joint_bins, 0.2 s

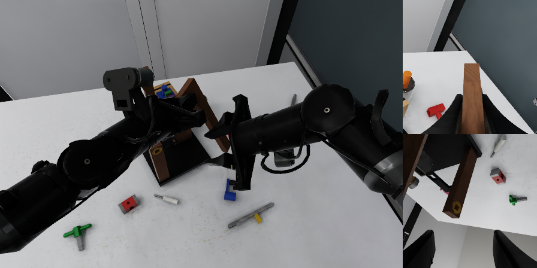R joints 8 84 -67 44 59 89, 319 -114 254, 32 62 -71, -95 20 -25, 47. L joints -42 100 -80 -61 1 24, 395 -78 314, 70 -67 -27, -52 -72 45, 14. Camera 81 -54 646, 57 -9 -81, -16 -99 0

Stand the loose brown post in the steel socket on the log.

147 128 143 131 100 102 146 147 136 107 122 168 156 0
